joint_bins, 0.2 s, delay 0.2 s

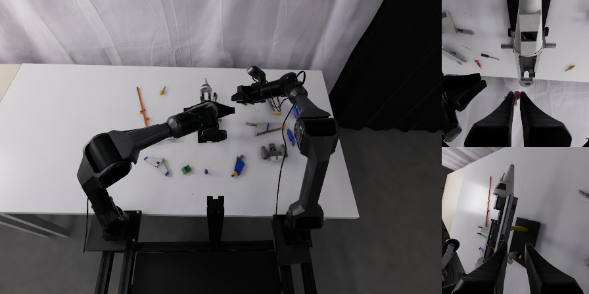R joints -3 121 -90 59 60 -35, 458 -98 161, 22 76 -61, 28 -65 -71, 23. L joints -56 102 -84 42 52 104, 358 -1 219, 69 -5 -72, 0 100 -7, 8. Camera -191 -29 918, 49 -1 -87, 2 -100 2

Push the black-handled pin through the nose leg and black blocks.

126 139 118 122 125 102 62 128 128 128 128 128 128 0
